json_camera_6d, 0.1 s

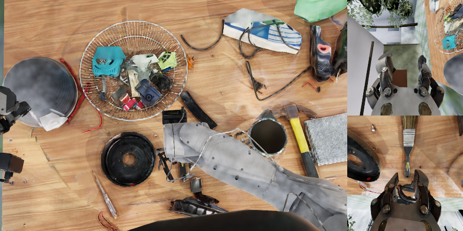R 23 127 1009, -3 29 96, 99 -9 6, 39. L -335 -31 748, 72 -67 20, 0 28 96, 64. Camera 1056, 0 -28 -96
{"right": {"position": [0.023, 0.127, 1.009], "rotation": [-0.099, -0.955, 0.281, 0.995, -0.086, 0.058], "gripper": 0.039}, "left": {"position": [-0.335, -0.031, 0.748], "rotation": [0.697, 0.689, -0.199, -0.002, 0.279, 0.960], "gripper": 0.064}}

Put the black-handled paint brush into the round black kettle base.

{"right": {"position": [0.026, 0.129, 1.012], "rotation": [-0.090, -0.956, 0.279, 0.995, -0.078, 0.055], "gripper": 0.040}, "left": {"position": [-0.335, -0.031, 0.748], "rotation": [0.697, 0.689, -0.198, -0.003, 0.279, 0.960], "gripper": 0.065}}
